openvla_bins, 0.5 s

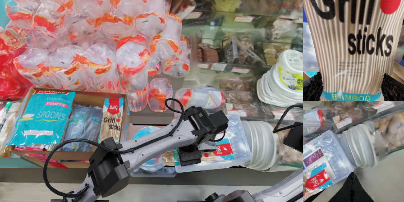R 409 103 606, 9 0 100, 90 43 -8, 0. L 113 181 737, -3 51 86, 19 85 -50, 72. Camera 1587, 1 -48 -88

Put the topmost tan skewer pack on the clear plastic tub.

128 128 128 128 128 128 0 128 129 131 128 128 127 168
